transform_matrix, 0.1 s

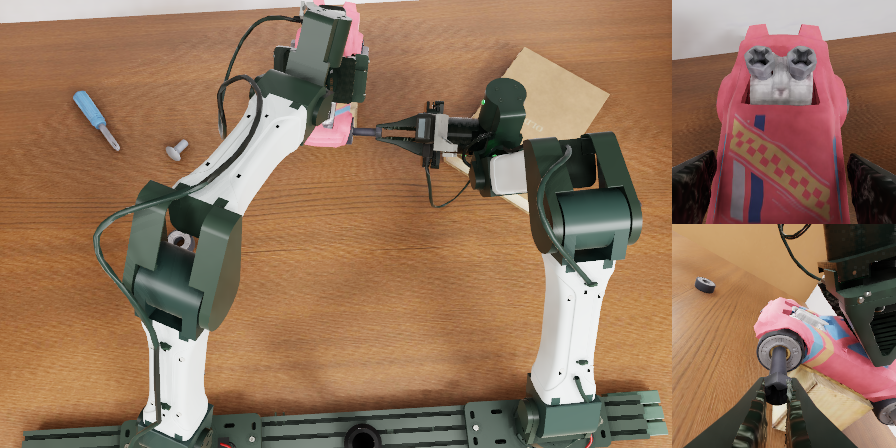R 444 -58 99, 13 99 -4, 87 -9 49, 18. L 541 29 142, 71 -12 -70, -17 -98 -1, 90. Camera 16 28 886, 33 -1 -94, -5 -100 -1
right matrix: -0.477 0.869 0.133 0.444 0.103 -0.095 0.990 -0.058 0.873 0.486 -0.044 0.099; gripper: 0.018
left matrix: 0.685 -0.174 0.707 0.541 -0.128 -0.985 -0.118 0.029 0.717 -0.010 -0.697 0.142; gripper: 0.090

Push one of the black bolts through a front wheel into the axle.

right matrix: -0.484 0.866 0.124 0.443 0.098 -0.087 0.991 -0.054 0.869 0.492 -0.043 0.101; gripper: 0.004
left matrix: 0.702 -0.175 0.691 0.540 -0.127 -0.985 -0.121 0.028 0.701 -0.003 -0.713 0.137; gripper: 0.077
